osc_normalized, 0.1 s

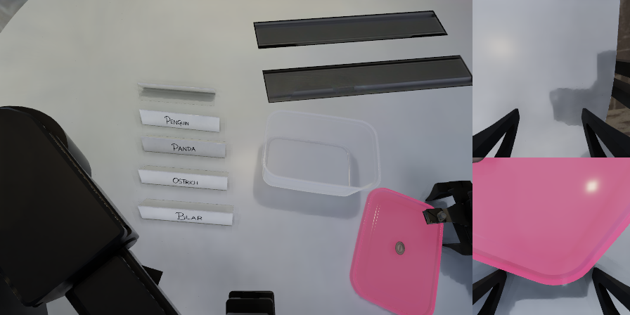R 345 -459 13, -1 4 -100, 100 5 -1, 94. L 170 -37 84, -1 -18 -98, -100 0 1, 69. Camera 271 2 562, 39 -2 -92, -1 -100 2

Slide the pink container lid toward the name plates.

[-0.013, 0.024, 0.002, 0.000, 0.000, 0.000, -0.89, 0.000, 0.000, 0.000, 0.000, 0.000, 0.000, -0.40]
